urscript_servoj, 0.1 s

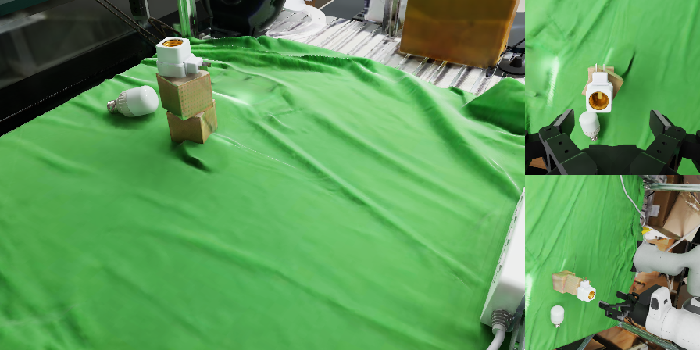R joints 13 2 1 -130 0 131 44, 505 120 230, -1 0 -100, -97 -25 1, 85. Camera 69 -334 418, 65 44 -62, 54 -84 -3
servoj([0.2189, 0.0300, 0.0152, -2.2734, -0.0076, 2.2944, 0.7762])
rq_move(1)

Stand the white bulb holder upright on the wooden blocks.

servoj([0.2180, 0.0219, 0.0148, -2.2789, -0.0035, 2.2993, 0.7771])
